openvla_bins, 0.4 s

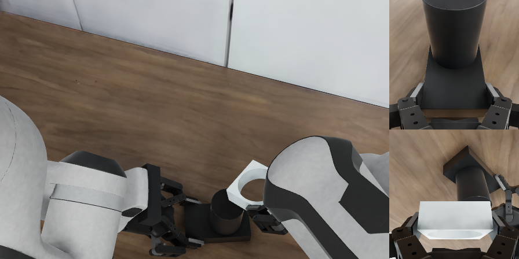R 115 99 728, -44 14 89, -64 64 -42, 69. L 0 169 847, 77 29 57, 6 86 -51, 63. Camera 833, 0 -52 -86

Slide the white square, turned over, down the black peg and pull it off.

169 127 141 88 166 112 89 128 128 128 128 128 128 69
